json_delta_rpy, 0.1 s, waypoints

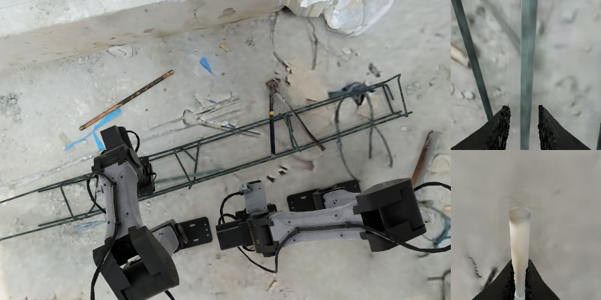R 5 -14 16, 5 -1 -100, -4 -100 1, 9. L 159 250 16, -19 2 -98, 98 -6 -19, 27. Camera 115 39 1004, 8 -2 -100, -24 -97 0

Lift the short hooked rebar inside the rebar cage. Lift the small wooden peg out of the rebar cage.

{"right": {"rotation": {"roll": 0.0, "pitch": 0.2, "yaw": -0.9}, "grip": 0.37}, "left": {"position": {"x": -0.6, "y": -1.2, "z": -2.0}, "rotation": {"roll": -0.1, "pitch": -6.6, "yaw": 0.2}, "grip": 0.00}}
